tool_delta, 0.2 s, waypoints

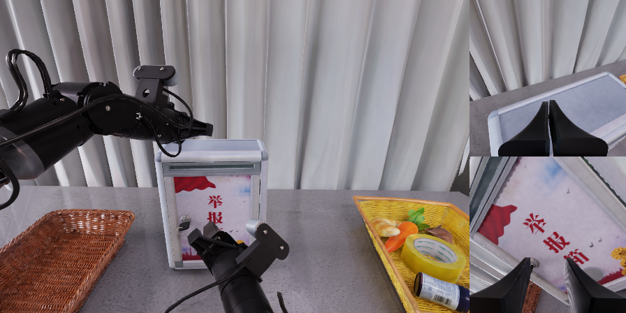R -31 310 383, -32 1 95, 61 76 20, 35. L -87 143 476, 36 39 85, 92 -2 -38, 0. Camera 461, 0 38 92, 100 0 0

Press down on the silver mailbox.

R480481502499502521499 L499518505495494504500
